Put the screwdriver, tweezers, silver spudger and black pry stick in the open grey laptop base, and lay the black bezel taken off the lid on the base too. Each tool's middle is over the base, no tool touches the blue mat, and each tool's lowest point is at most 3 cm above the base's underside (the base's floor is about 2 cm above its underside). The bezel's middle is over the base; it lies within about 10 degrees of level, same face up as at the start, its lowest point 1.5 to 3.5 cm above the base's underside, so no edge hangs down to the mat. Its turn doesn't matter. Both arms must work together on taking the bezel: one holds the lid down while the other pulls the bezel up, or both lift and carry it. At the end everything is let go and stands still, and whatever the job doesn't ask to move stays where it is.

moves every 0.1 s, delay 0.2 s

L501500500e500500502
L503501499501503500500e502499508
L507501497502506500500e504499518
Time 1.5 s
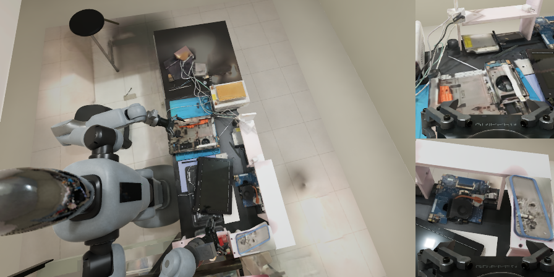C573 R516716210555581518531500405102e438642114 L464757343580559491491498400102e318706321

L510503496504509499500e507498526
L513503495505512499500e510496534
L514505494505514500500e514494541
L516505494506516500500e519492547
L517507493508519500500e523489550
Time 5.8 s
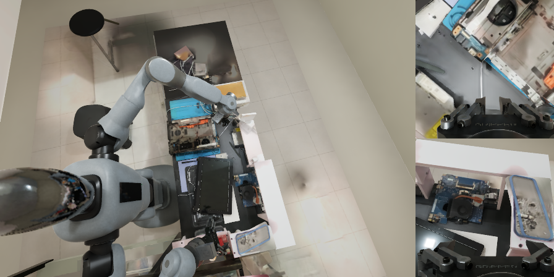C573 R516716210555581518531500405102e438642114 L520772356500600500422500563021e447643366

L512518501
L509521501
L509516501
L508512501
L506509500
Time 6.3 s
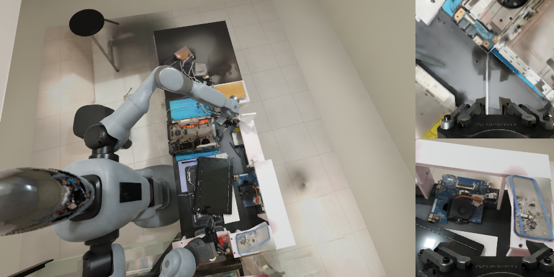C573 R516716210555581518531500405102e438642114 L525782357500600500422500562020e453650362

L504508500
L502507499
L502506499
L502505499
L502505499
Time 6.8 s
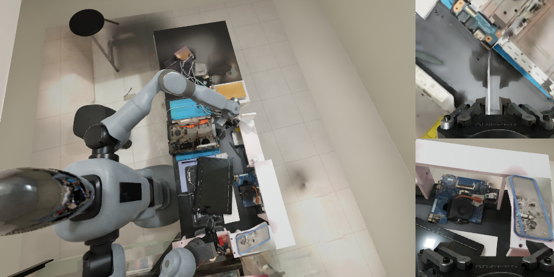C573 R516716210555581518531500405102e438642114 L526787357500600500422500562020e456653361

L502505499
L502503498
L503501498
L503500498
L502499499
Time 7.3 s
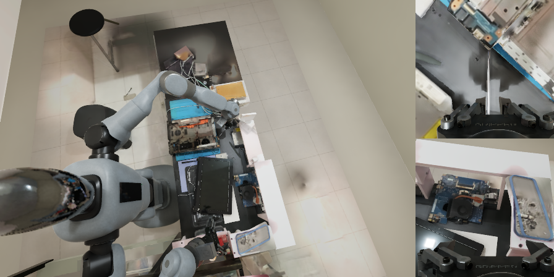C573 R516716210555581518531500405102e438642114 L526789357500600500422500562020e456655360

L502499499
L502499499
L502499499
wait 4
L498504496
L496507493
L495507494
L496506495500501501500
L497506495
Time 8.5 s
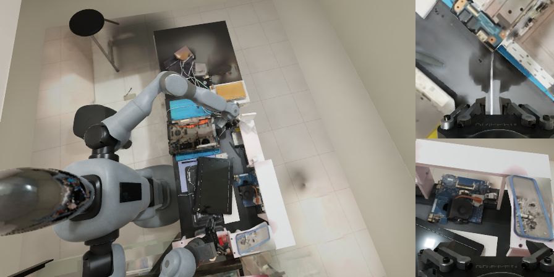C573 R516716210555581518531500405102e438642114 L527790356501600500422501562020e457655360

L496506495
L497505497
L498505498
L498506499
L499504500
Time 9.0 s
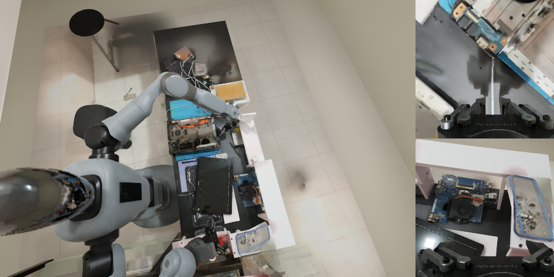C573 R516716210555581518531500405102e438642114 L525793354501600500422500563020e457656360

L500504501
L500505501
L499504500
L499502500
hold
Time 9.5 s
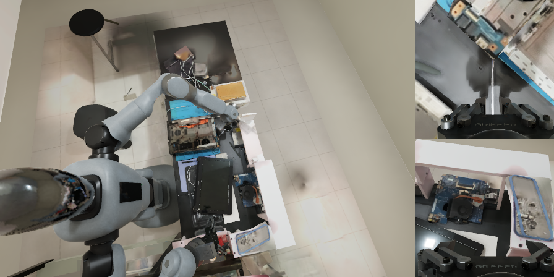C573 R516716210555581518531500405102e438642114 L525795354501600500422500563020e458657359

hold
L499502500
L499501500
L498501500
L498501500
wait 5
L499502500500500500489
L499503500500500500489
L499503499500500500483
L498502499500500500489
L498502499
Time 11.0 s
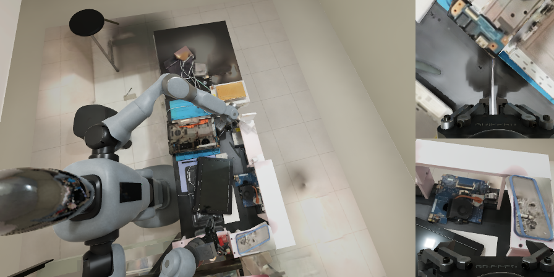C573 R516716210555581518531500405102e438642114 L526795354501600500422500563011e458657359

L498502499
L498501499
L501499504
L505497509
L506490511
L506483510
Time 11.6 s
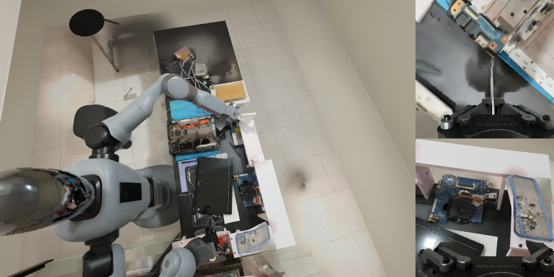C573 R516716210555581518531500405102e438642114 L526795355501600500423501563004e458657359

L505468506
L502457504
L502462500
L499474499
L497488499
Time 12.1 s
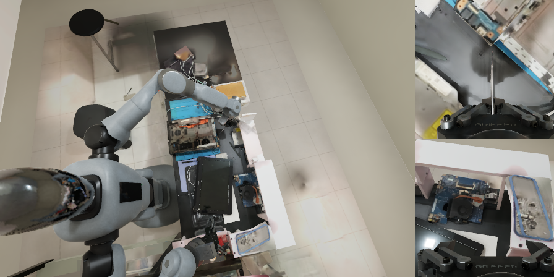C573 R516716210555581518531500405102e438642114 L528784358501600501422500563004e455652361

L499495500
L498499500
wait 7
L490500500500504500497
L480500499500507500497
L470500497500510500497
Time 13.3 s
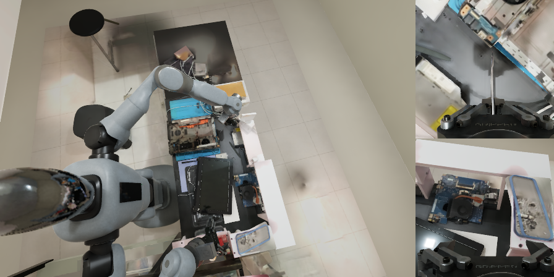C573 R516716210555581518531500405102e438642114 L528777358501600500422500563004e453648362

L465500494500513499497
L467501493499512500497
L466501492499511500497
L466500494500513499497
L466500494500512500497
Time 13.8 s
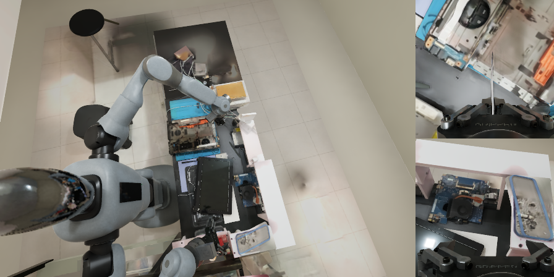C573 R516716210555581518531500405102e438642114 L513777358502600501436500577004e441643370

L466500492499512501497
L466500493499512500497
L467501494499511499497
L466500493499512500497
L465499493500513500497
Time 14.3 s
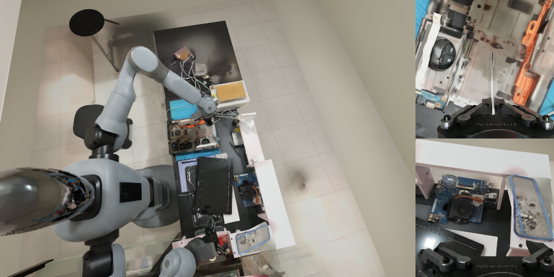C573 R516716210555581518531500405102e438642114 L497776357503600501452500588004e428641377

L468499493500511499497
L466500493499511500497e469500508
L465500495499513500497e467501507
L468500495500512500497
L478510494499507500497
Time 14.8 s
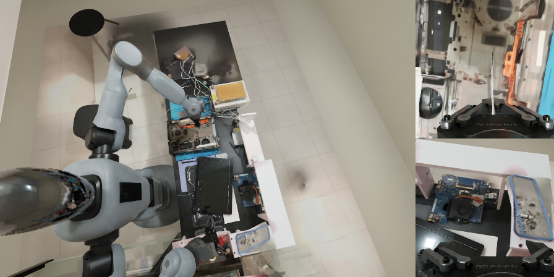C573 R516716210555581518531500405102e438642114 L479776356504600501475500597004e411644384

L488516495499504499497
L491517498e515488495
L493514498500502500497e522481492
L495510502501503501497
L496507500
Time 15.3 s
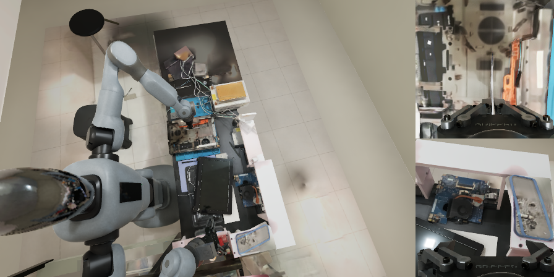C573 R516716210555581518531500405102e438642114 L470782354505600500484501599004e405645385

L500505501
L503505501e516490494
L503506501e518488493
L501506503
L499507501
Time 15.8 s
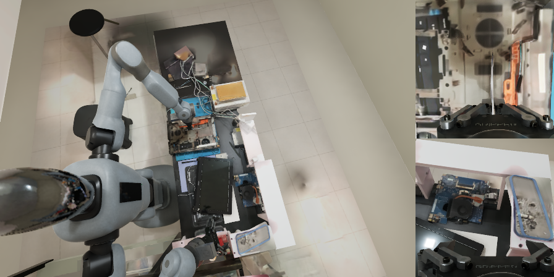C573 R516716210555581518531500405102e438642114 L469785354504600499486501599004e410642383

L501506500
L503503500e511494495
L503501501501500499517e509493495
L501500502501500500517
L500500500500500500513
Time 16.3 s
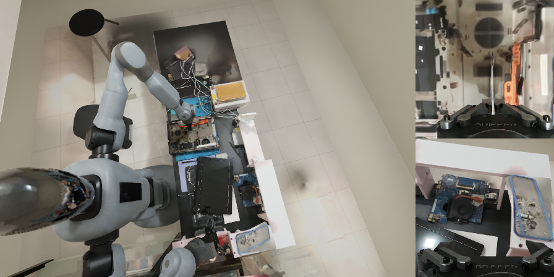C573 R516716210555581518531500405102e438642114 L469788354504600500486501599005e415640382

hold
hold
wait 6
L500488501
L500476501
L512472495499506499500
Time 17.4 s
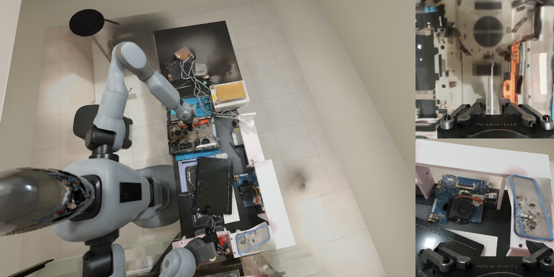C573 R516716210555581518531500405102e438642114 L469787354505600500486500599020e416638381

L521473491499511498500e508475488
L531485490499515496500e522479485
L534497492499517496500
L521503495499510498500
L524501496499510497500e523493488
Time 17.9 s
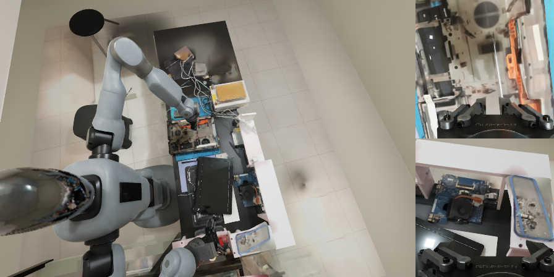C573 R516716210555581518531500405102e438642114 L477776351508600498501502600020e416630377

L530502492498515496500e530491483
L523501497500510498500
L523502496500509498500
L531502491498515497500
L524501494499511497500e520498488
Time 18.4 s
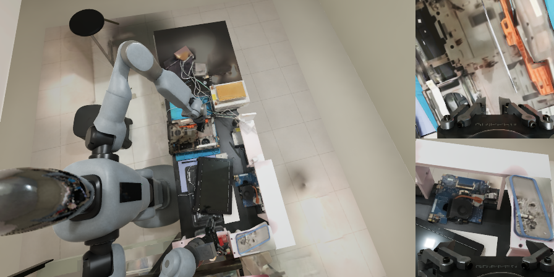C573 R516716210555581518531500405102e438642114 L490777348512599493523504597020e428628372

L525501496500510497500e521498486
L529503492499514497500
L525502495499510497500
L525501495499510497500
L530502492498514496500
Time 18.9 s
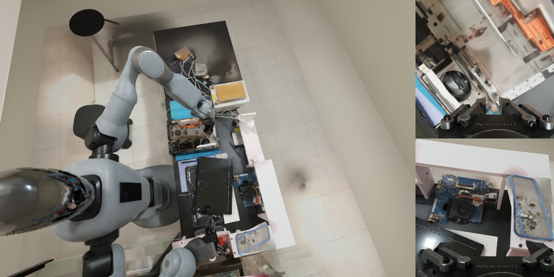C573 R516716210555581518531500405102e438642114 L504778342515598487548505588020e439630366

L526500494499510497500
L526501496500510497500
L532502491499515496500
L525501494499510497500
L526501496499510497500
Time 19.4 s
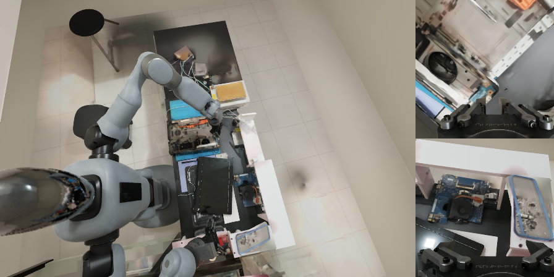C573 R516716210555581518531500405102e438642114 L515779339516597482564504577020e446632362

L530502492498514497500
L526500494499510497500
L522505497500507497500
L519510494499507498500
L518511493499507498500
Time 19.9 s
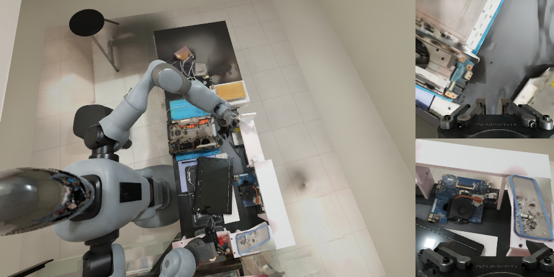C573 R516716210555581518531500405102e438642114 L528780334516596475579502561020e454637357

L516508496500505498500
L509504498
L505505497
L504507497
L503508496
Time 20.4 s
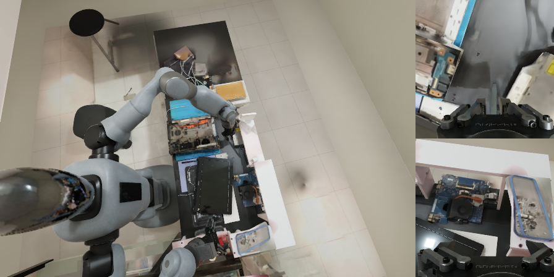C573 R516716210555581518531500405102e438642114 L534784332516595473585501552020e460644353

L504506498
L503505498
L503505497
L503505496
L503505497
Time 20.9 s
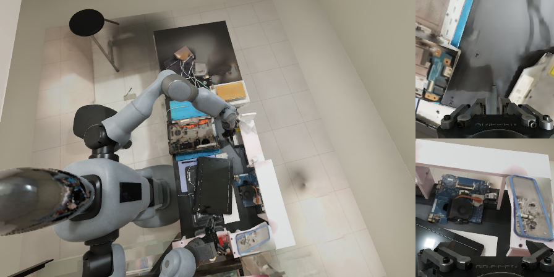C573 R516716210555581518531500405102e438642114 L535788331516595473585501552020e461646352

L502502498
L502500499
L502500499
L502499498
L502499499
L502500499
hold
